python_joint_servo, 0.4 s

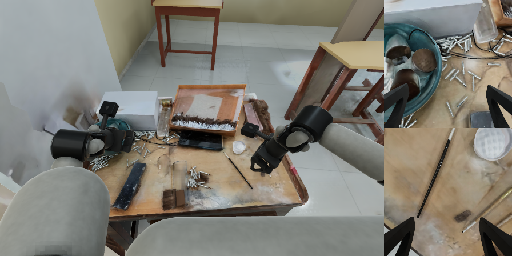R joints -9 57 -27 -138 23 79 -23, 410 -168 84, 17 20 -97, 77 -64 0, 70. L joints 21 31 22 -142 16 71 -24, 485 294 120, 68 -15 -72, -21 -98 1, 88. Torso joints 708. Base. Camera 63 62 612, 69 -2 -73, -1 -100 1
right.servo_j([-0.155, 1.000, -0.469, -2.411, 0.393, 1.376, -0.406])
right.gripper.move(0.070)
left.servo_j([0.371, 0.532, 0.393, -2.477, 0.285, 1.230, -0.418])
left.gripper.move(0.088)
torso.move(0.708)
base.move(0.000, 0.000, 0.000)

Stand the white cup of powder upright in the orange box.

right.gripper.move(0.072)
left.gripper.move(0.090)
base.move(0.018, 0.006, 0.002)
